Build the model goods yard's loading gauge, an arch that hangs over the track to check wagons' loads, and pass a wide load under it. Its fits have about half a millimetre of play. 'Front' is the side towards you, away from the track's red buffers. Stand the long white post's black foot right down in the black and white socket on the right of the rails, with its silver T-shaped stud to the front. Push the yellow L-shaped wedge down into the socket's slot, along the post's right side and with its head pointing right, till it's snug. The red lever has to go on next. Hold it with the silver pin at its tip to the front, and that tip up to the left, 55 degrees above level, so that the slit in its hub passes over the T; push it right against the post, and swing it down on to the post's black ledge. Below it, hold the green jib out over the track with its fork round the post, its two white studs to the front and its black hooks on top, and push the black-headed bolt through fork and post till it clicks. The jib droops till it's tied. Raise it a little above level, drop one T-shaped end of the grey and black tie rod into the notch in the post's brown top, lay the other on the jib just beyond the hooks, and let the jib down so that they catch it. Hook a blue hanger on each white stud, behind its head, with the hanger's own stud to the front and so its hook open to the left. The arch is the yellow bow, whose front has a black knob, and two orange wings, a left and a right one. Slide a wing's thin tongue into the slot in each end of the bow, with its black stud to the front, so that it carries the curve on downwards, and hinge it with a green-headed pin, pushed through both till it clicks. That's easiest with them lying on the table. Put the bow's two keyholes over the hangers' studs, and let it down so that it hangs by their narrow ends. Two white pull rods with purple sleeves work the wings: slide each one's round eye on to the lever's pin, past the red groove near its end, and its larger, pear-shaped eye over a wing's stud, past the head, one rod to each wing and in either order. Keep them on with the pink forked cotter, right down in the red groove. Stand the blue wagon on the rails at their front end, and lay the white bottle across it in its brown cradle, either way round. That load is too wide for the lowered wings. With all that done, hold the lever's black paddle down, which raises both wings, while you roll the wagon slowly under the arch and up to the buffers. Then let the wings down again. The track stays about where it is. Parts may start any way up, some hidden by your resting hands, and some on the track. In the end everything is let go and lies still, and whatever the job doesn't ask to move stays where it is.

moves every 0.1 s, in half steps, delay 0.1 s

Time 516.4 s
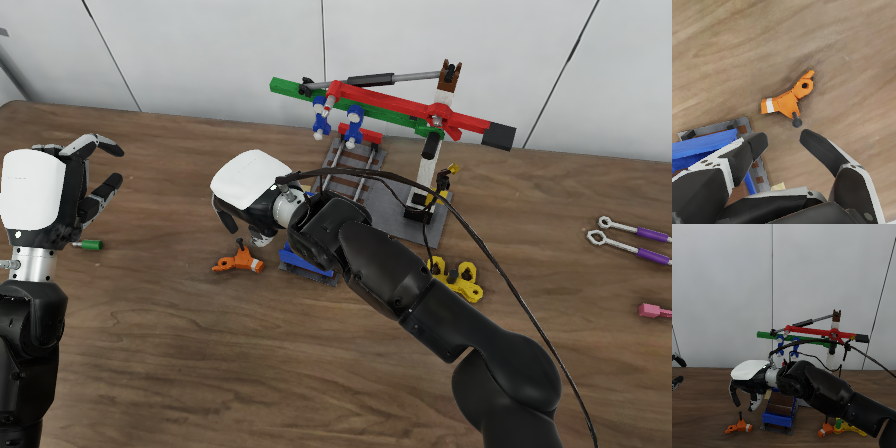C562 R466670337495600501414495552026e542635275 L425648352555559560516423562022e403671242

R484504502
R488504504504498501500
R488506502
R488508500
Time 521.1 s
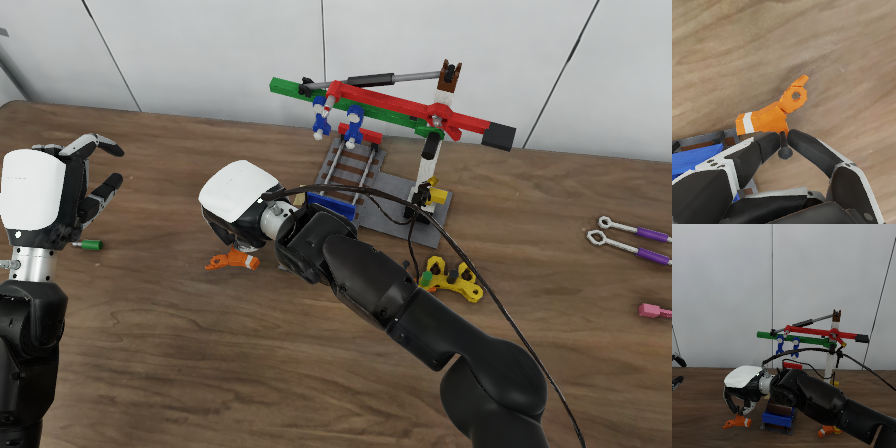C562 R463672336495600504414494550005e540637274 L425648352555559560516423562022e403671242

hold
hold
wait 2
R515496480499504504500
R534492459497508507500
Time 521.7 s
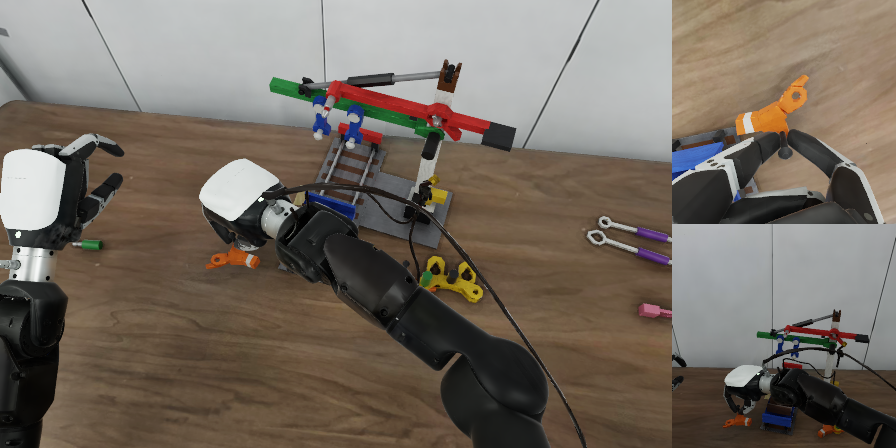C562 R464671335494600504414493551005e542638273 L425648352555559560516423562022e403671242

R549494444495510507500
R554498440495510507500
R550496442495510509500
R555498448497510508500e545554445
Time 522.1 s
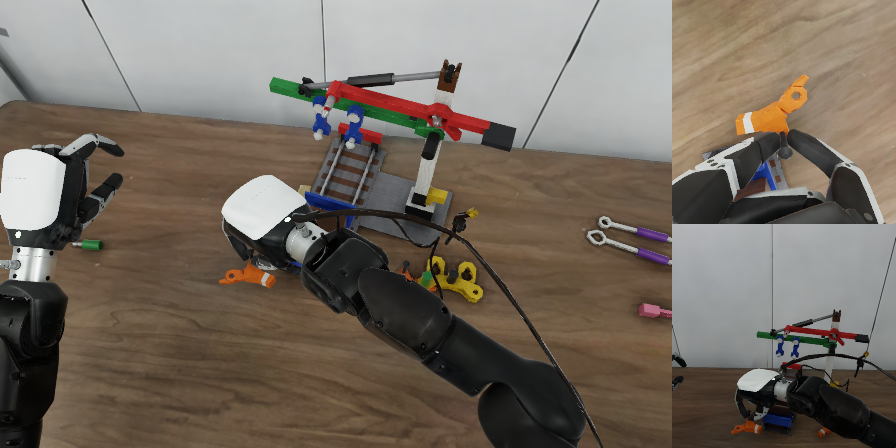C562 R472669327490599502418491556005e551643268 L425648352555559560516423562022e403671242

R562500451497512507500e540558440
R558504453493512509500
R563508463495512507500
R573508475497514505500e534542441
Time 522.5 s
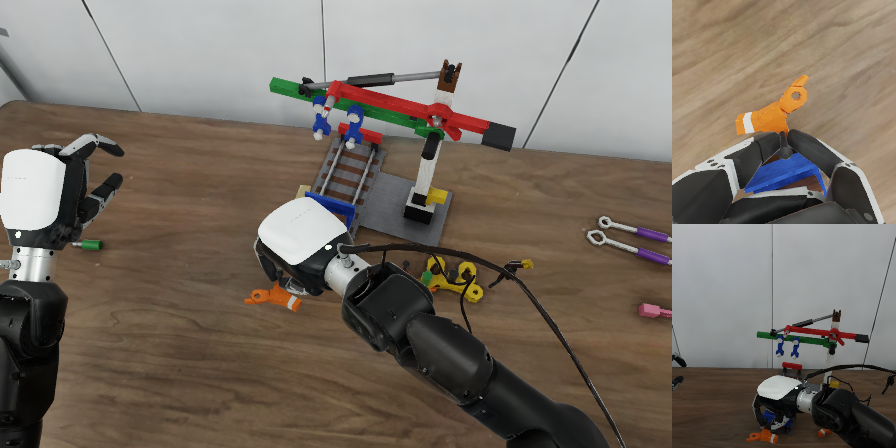C562 R483668318485599501423488562005e559651259 L425648352555559560516423562022e403671242

R572510480497514505500e524542440
R570512482495512507500
R575516485497512505500
R582516492498514502500e531524447
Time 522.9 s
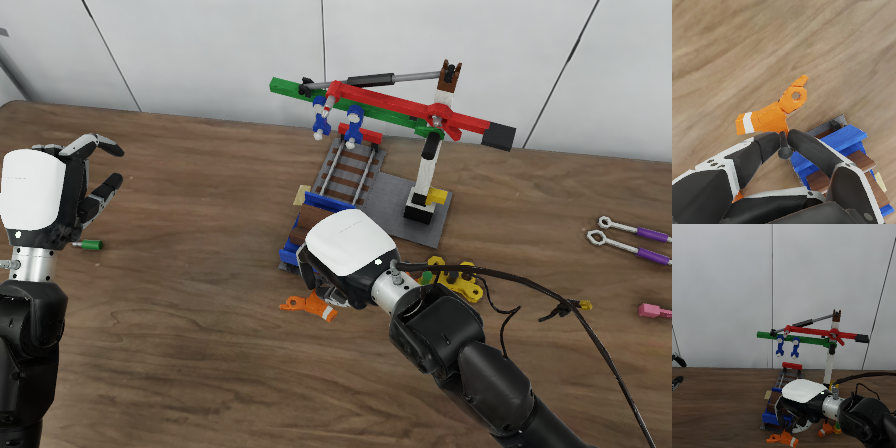C562 R497669316482598501429487570005e565656249 L425648352555559560516423562022e403671242

R579512491498514502500e525524446
R577512485498514500500
R579514485498514500500
R578512483498512500500
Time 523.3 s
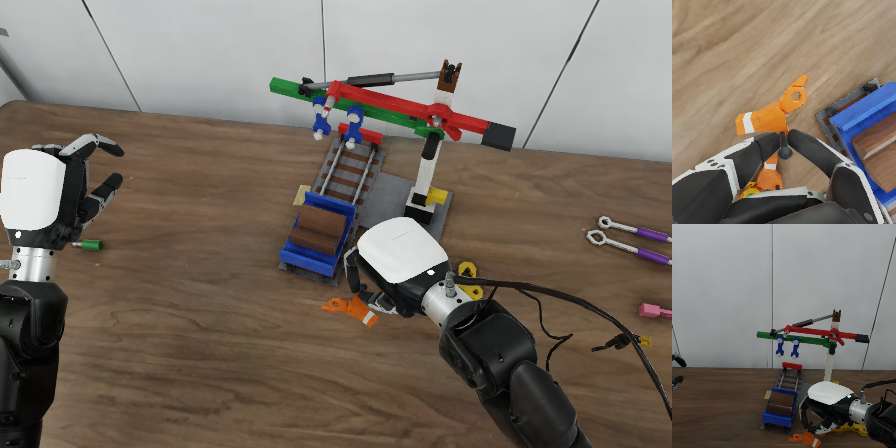C562 R512670314481598502436486576005e572659240 L425648352555559560516423562022e403671242

R580510480500512498500
R578506483502512498500e527508448
R576506479502512498500e525508446
R577508477500512498500
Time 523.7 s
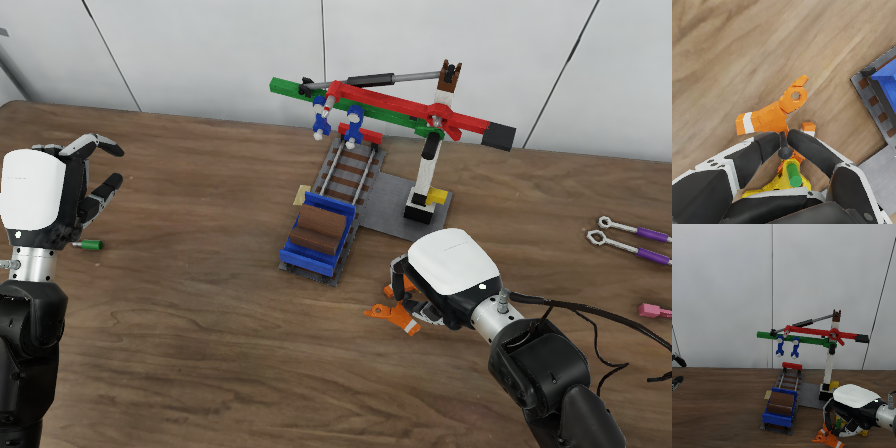C562 R526671312482598504442486581005e579659232 L425648352555559560516423562022e403671242

R577508475499512496500
R578506481501512496500
R577504485501512496500
R575506487501510494500
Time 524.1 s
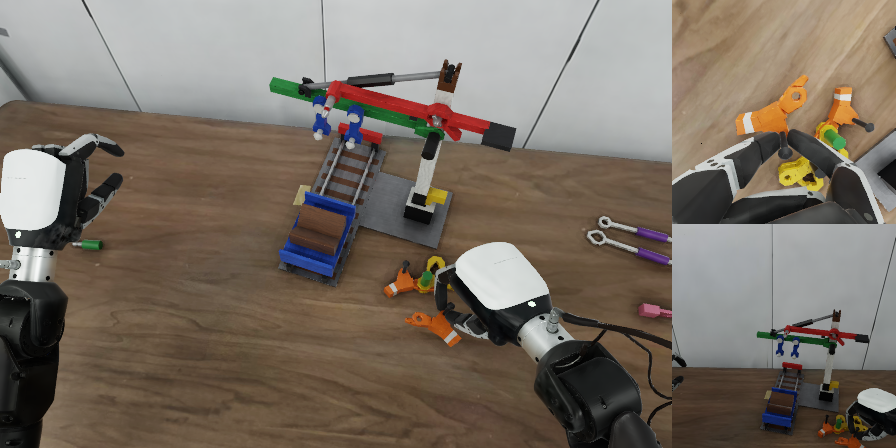C562 R541672308484599505449487585005e585658223 L425648352555559560516423562022e403671242

R575508499501510494500
R576510509499510494500
R579512515499510492500
R576512523501510492500
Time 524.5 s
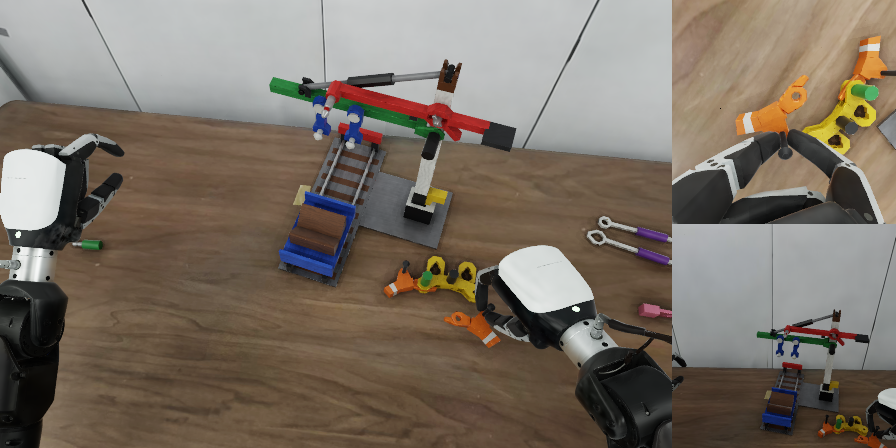C562 R556673309489599507454489588005e591654219 L425648352555559560516423562022e403671242

R568510526501508492500
R558510526501508494500
R544504522503506495500
R533510517501504496500
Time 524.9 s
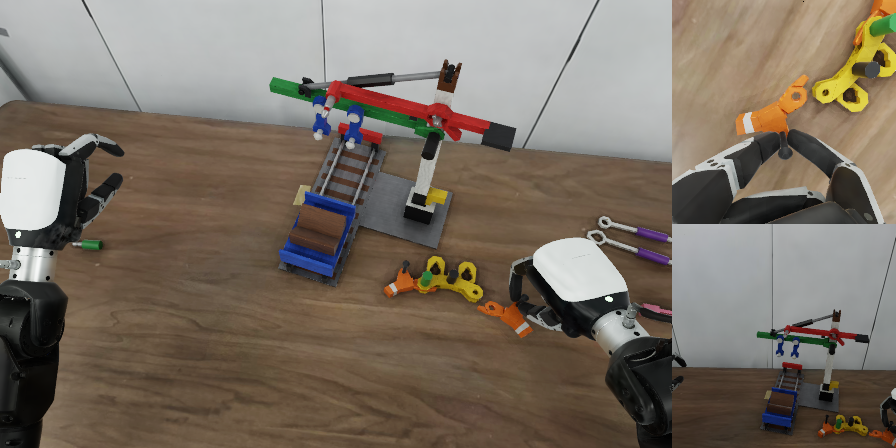C562 R567675312492599507458490590005e593652219 L425648352555559560516423562022e403671242

R524514515
R520514513501502496500
R518512510
R509510507
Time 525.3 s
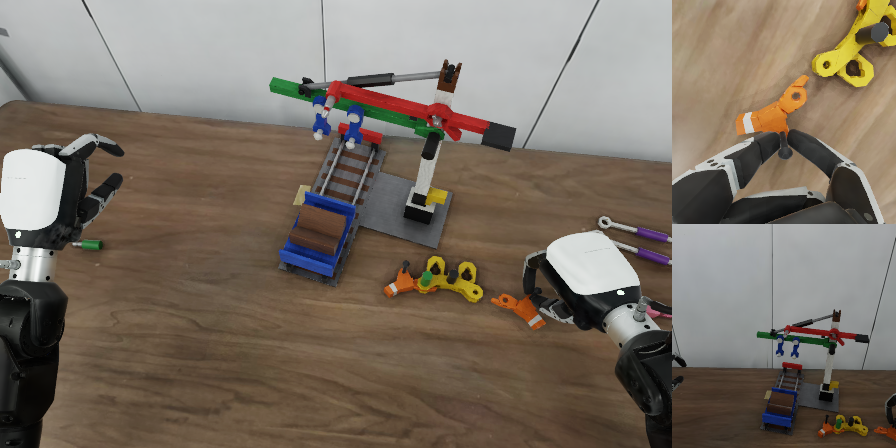C562 R572676315494599509460490591005e593651220 L425648352555559560516423562022e403671242

R503512506
R499514504500500498500
R496518503
R494518503
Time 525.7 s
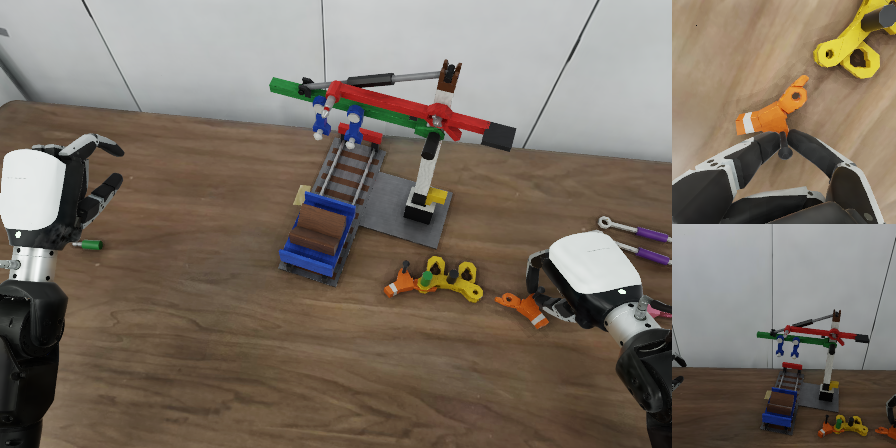C562 R573679316496600508461490591005e593651220 L425648352555559560516423562022e403671242

R496514501
R496508501
R496504501
R496504499e506496499
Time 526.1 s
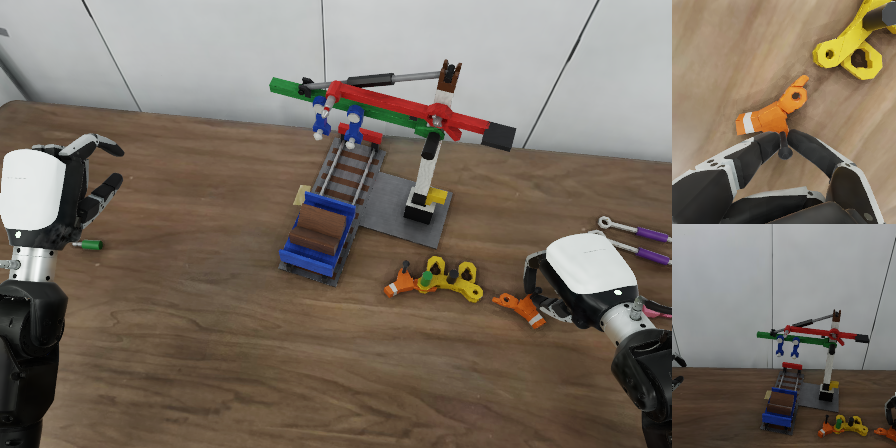C562 R573680316495600508461491591005e593652220 L425648352555559560516423562022e403671242

R496504499
R498504498
hold
hold
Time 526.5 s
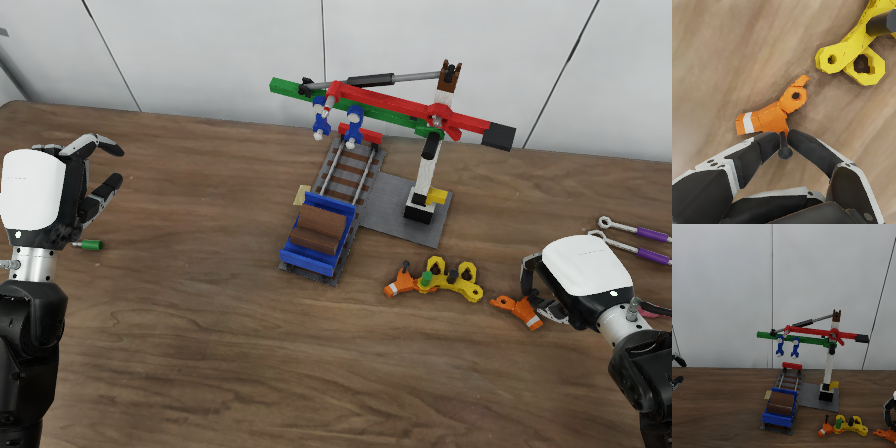C562 R572681316496600508459491591004e593651220 L425648352555559560516423562022e403671242

R497502505
R497506507502502500500
R497508507
R495510505
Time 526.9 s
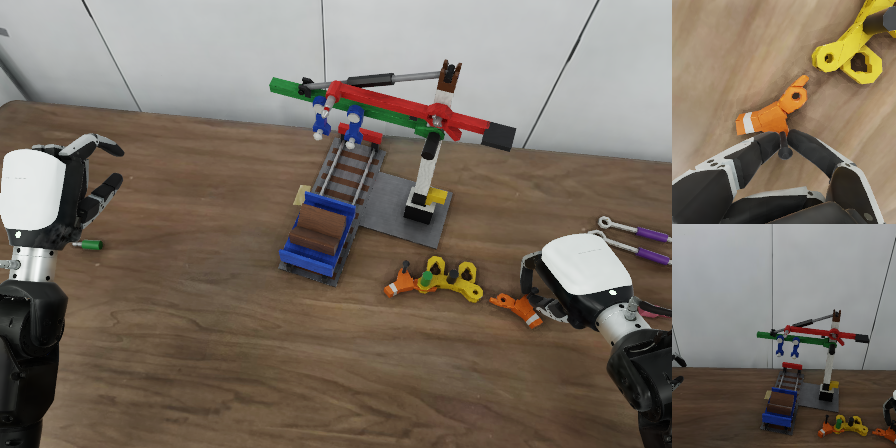C562 R572681317496599510460490591004e593652220 L425648352555559560516423562022e403671242

R496512501
R498512498
R498512498
R498512498
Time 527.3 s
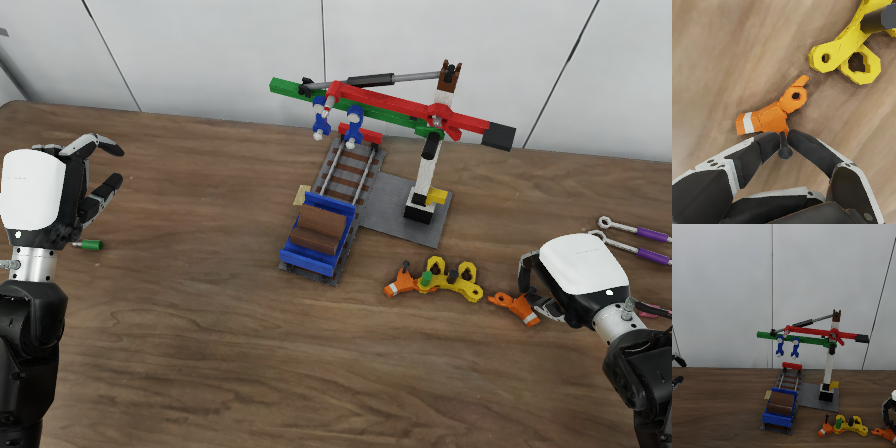C562 R572682318496599510460489591004e592652221 L425648352555559560516423562022e403671242

R498512498
R498512498e506494499
R497514496e506494499
R500500500500500500500
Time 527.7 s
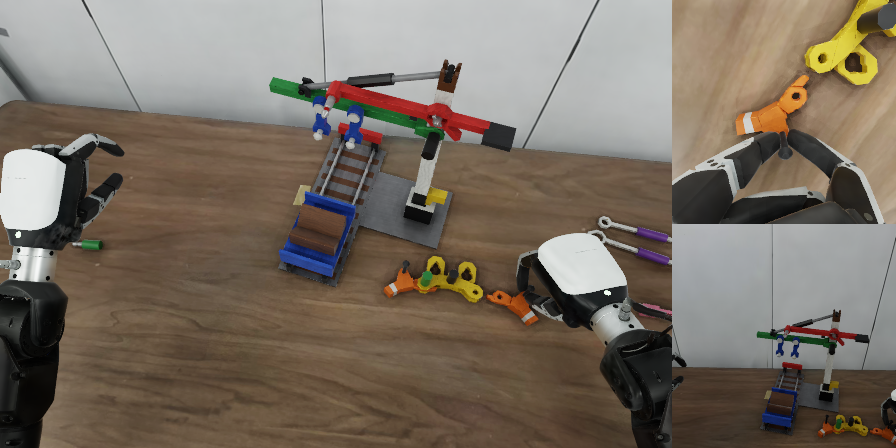C562 R571682318496599512460488591004e592652221 L425648352555559560516423562022e403671242

R500500500
hold
R500504498
R495502495496500501500
R491498493494500503500
R487498494494498503500
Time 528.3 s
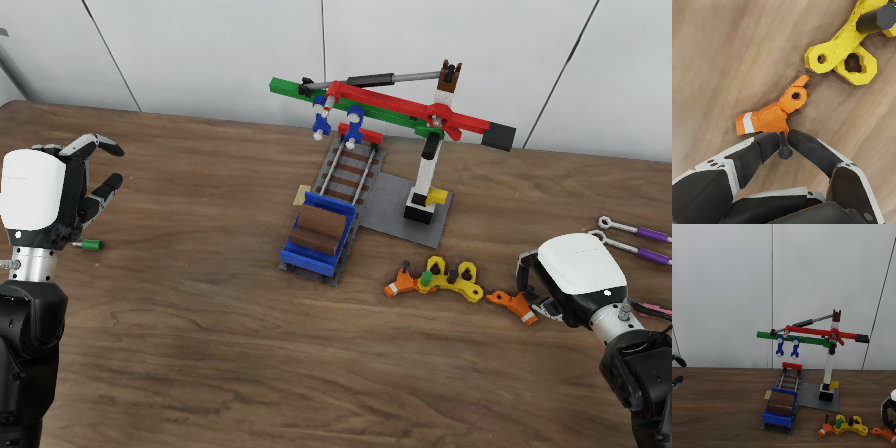C562 R571682318495599510460489591004e593651221 L425648352555559560516423562022e403671242

R486498498496498501500
R486498502
R486500504
R486500504
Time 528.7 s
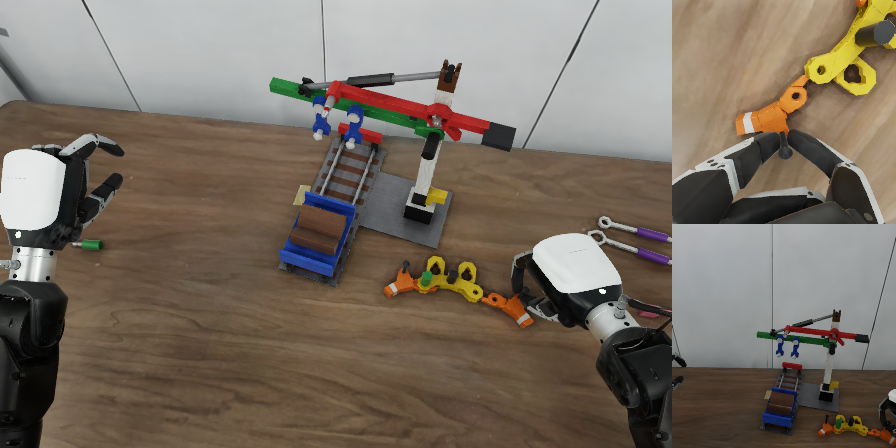C562 R569682318494599508460490591004e592651222 L425648352555559560516423562022e403671242

R488502502
R490502501
R490502501
R490502501
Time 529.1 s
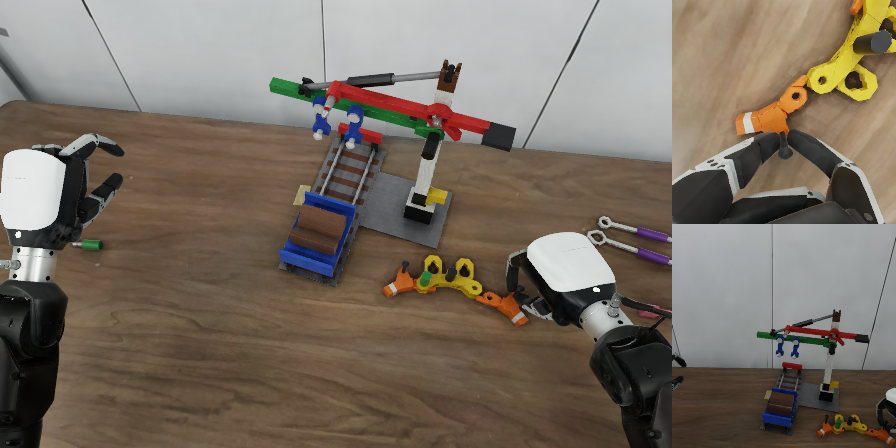C562 R567682318494599508460490591004e592652222 L425648352555559560516423562022e403671242

R490502503
R490502503
R490500503
R492500501
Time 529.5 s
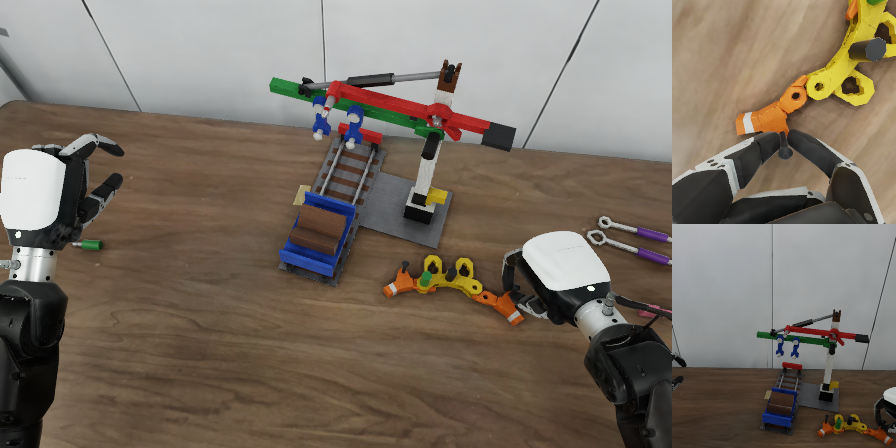C562 R566682319494599508460490591004e591652223 L425648352555559560516423562023e403671242

R494500501
hold
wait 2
R496500501
R494500503498496500500
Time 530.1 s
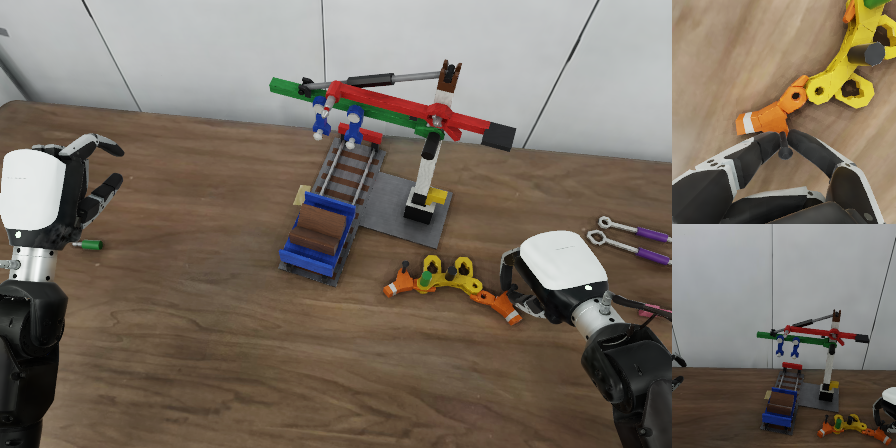C562 R565682319494600508460490591004e591652224 L425648352555559560516423562023e403671242

R493500507498494500500
R495500511500494500500
R495500509500494500500
R493500509500494500500
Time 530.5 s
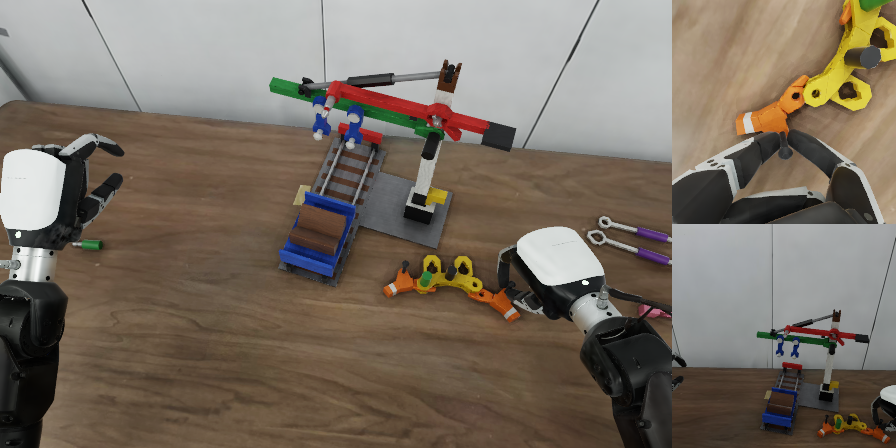C562 R565682320495600507457491590004e591652225 L425648352555559560516423562023e403671242

R494498511500494502500
R494498511500494502500
R494498511502494500500
R494498511502494500500
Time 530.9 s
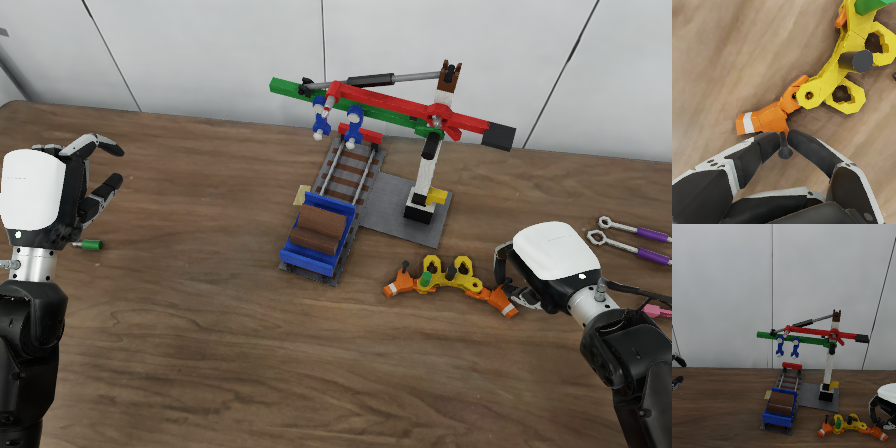C562 R564682322494600507454492588004e591651228 L425648352555559560516423562023e403671242

R491498509500494502500
R494498511500494502500e510482515
R494498511500494500500e512480512
R499498508500494498500
